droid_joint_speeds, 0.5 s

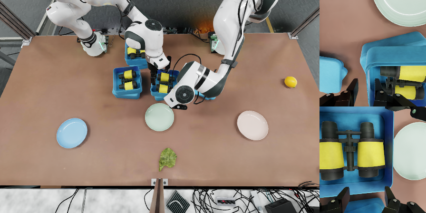R joints 39 19 17 -112 -20 133 -14, 375 -23 174, 18 -2 -98, 98 -11 18, 62. L joints -38 37 1 -82 -14 93 -25, 443 129 166, -47 5 -88, -13 -99 1, 30. Camera 823 19 936, -33 -1 -94, 0 100 -1

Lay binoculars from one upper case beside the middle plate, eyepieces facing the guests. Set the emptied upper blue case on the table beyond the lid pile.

[0.02, 0.15, -0.05, 0.01, -0.07, 0.14, 0.04, 0.31, -0.01, -0.01, -0.02, -0.16, 0.00, 0.14, 0.01, 0.66]
